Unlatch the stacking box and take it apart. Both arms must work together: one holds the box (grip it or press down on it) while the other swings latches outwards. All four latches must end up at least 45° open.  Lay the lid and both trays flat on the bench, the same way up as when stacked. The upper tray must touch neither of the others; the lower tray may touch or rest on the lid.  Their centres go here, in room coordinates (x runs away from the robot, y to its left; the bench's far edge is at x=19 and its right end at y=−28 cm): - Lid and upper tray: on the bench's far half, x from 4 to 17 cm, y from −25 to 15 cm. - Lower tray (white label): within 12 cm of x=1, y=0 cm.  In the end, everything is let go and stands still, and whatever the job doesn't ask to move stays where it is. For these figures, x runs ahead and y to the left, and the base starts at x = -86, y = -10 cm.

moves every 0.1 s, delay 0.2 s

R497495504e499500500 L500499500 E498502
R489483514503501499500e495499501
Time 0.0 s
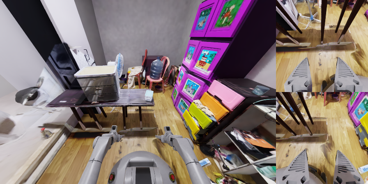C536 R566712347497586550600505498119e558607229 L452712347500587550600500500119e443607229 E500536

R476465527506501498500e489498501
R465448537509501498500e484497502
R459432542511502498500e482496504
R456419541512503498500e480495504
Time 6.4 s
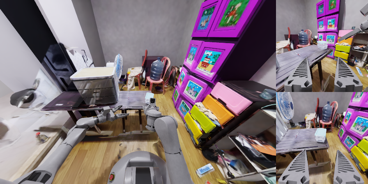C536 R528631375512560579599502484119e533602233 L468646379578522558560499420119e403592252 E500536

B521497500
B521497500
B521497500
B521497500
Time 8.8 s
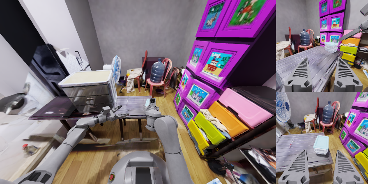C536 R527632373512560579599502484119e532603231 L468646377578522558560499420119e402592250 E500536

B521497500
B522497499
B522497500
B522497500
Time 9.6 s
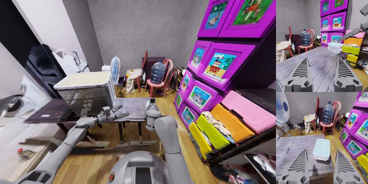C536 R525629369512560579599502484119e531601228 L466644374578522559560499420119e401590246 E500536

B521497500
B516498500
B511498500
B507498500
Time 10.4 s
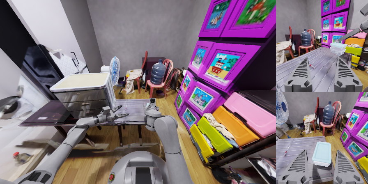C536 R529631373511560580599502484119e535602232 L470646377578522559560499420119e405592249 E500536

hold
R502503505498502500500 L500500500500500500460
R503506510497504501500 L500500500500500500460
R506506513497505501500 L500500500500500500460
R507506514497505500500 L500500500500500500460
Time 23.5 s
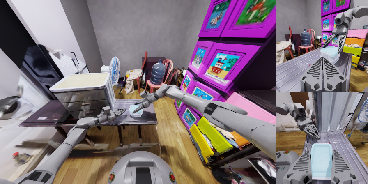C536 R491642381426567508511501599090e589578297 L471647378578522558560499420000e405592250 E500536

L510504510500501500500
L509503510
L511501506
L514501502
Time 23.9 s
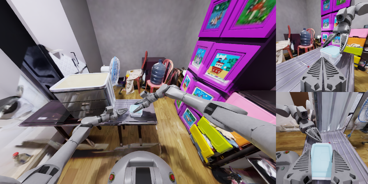C536 R491642381426567508511501599090e589578297 L475649381578522558560499420000e408593254 E500536

L512501501
L510502500
L508503499
L505506499
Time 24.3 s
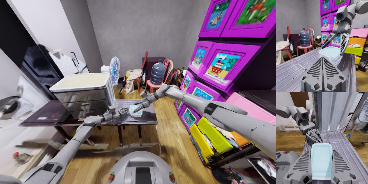C536 R491642381426567508511501599090e589578297 L479649382579522558559499419000e409594256 E500536

L502509499
L499507500
L496507500
L494506500498500501500
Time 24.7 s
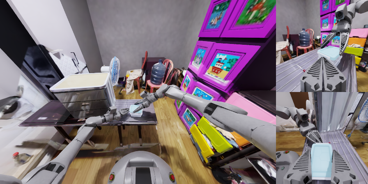C536 R491642381426567508511501599090e589578297 L481650382579521558559499419000e410595256 E500536

L494506500498500502500
L493507500497499503500
L493507500497499503500
L493509499497500504500
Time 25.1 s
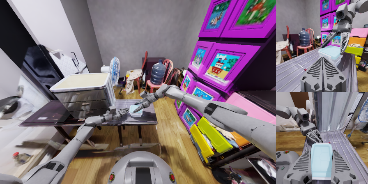C536 R491642381426567508511501599090e589578297 L479650383579522558559499419000e410594257 E500536

L494510499497500504500
L497508499497500503500
L499508499498500502500
L499509498
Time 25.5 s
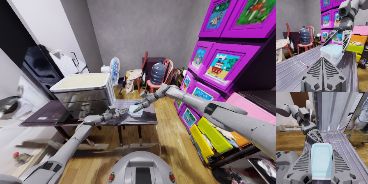C536 R491642381426567508511501599090e589578297 L477652383577527557560499420000e408593257 E500536

L499510498498500502500
L501509498
L501507498
L500507498498501502500
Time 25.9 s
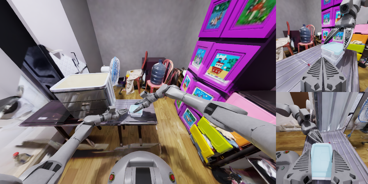C536 R491642381426567508511501599090e589578297 L476654383576529558560499420000e408593257 E500536

L500506498
L499503499
L499501499
L498501499
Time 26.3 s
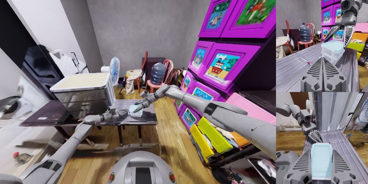C536 R491642381426567508511501599090e589578297 L475656383576531557560499420000e408592257 E500536

L497501500
L497501500499500501500
L497500500
L497500500
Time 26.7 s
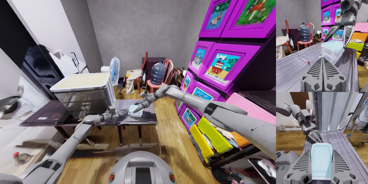C536 R491642381426567508511501599090e589578297 L475656383576532556560499420000e408592258 E500536

L496500501
L496500500
L496500501499500501500
L497499501
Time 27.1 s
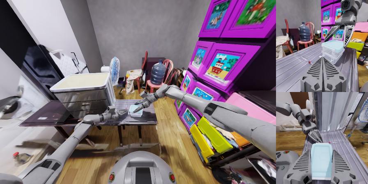C536 R491642381426567508511501599090e589578297 L474656383576533556559499420000e407592258 E500536

L498498501
hold
hold
hold
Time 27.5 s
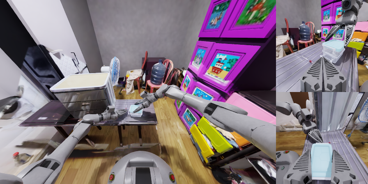C536 R491642381426567508511501599090e589578297 L473656383576534556559499420000e407591258 E500536

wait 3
L500494500
L501489500500499501500
L501488498
L501489497
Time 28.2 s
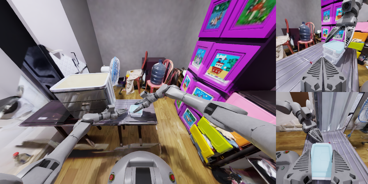C536 R491642381426567508511501599090e589578297 L473654384576534556560499420000e406591257 E500536

L501489498499499501500
L501488499
L501490498
L502491499498500501500
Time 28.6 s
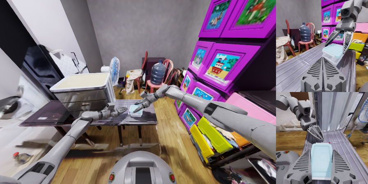C536 R491642381426567508511501599090e589578297 L474648383575535556560499420000e404590254 E500536

L504490499498500502500
L505488500498499502500
L506489499498499502500
L506490498
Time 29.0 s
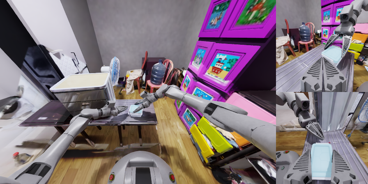C536 R491642381426567508511501599090e589578297 L475643383574537556560499420000e402589253 E500536

L504492499499500502500
L507498499
L511501499
L514502499
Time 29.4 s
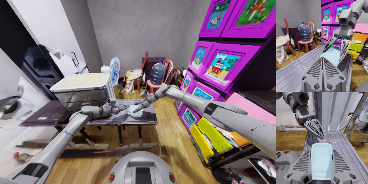C536 R491642381426567508511501599090e589578297 L477639383573540555560499420000e401588252 E500536

L510502499
L505506499
L502511500
L500510500
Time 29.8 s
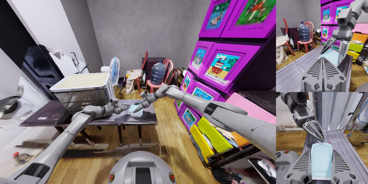C536 R491642381426567508511501599090e589578297 L482639382573540555560499420000e402589252 E500536

L498507501
L496505501
L495505501
L493506501
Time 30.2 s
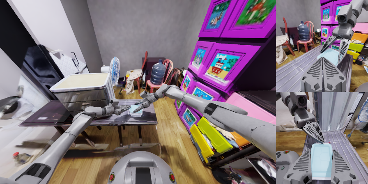C536 R491642381426567508511501599090e589578297 L482641382574540555560499420000e402589253 E500536

L492507501
L490508501500499499500
L489509501502499498500
L492511500502499497500
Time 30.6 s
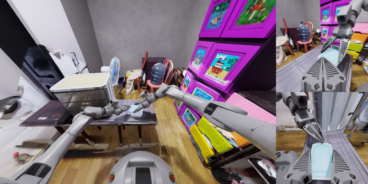C536 R491642381426567508511501599090e589578297 L481641382574539555560499420000e403589253 E500536

L494512498502500496500
L495514498502500496500
L497515497502500496500
L500512497
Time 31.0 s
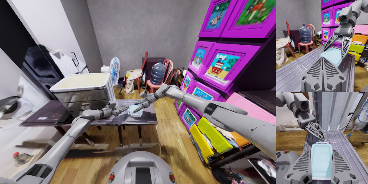C536 R491642381426567508511501599090e589578297 L477643384575533557561500421000e404590252 E500536

L501509497
L496504498499501502500
L491501499497501503500
L491501500498500503500
